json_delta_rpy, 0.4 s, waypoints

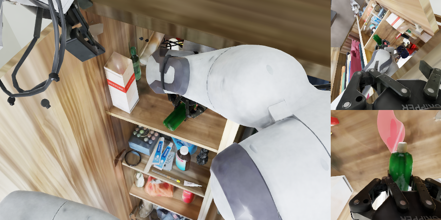R 437 78 35, -6 13 -99, -46 -88 -9, 36. L 282 220 468, 45 -18 -88, 82 47 32, 88. Camera -105 6 835, 56 13 -82, 22 -98 0

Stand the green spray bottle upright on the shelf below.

{"right": {"position": {"x": 0.0, "y": -1.3, "z": 0.9}, "rotation": {"roll": 0.1, "pitch": -0.4, "yaw": -0.1}, "grip": 0.00}, "left": {"position": {"x": 0.1, "y": -0.1, "z": 0.0}}}
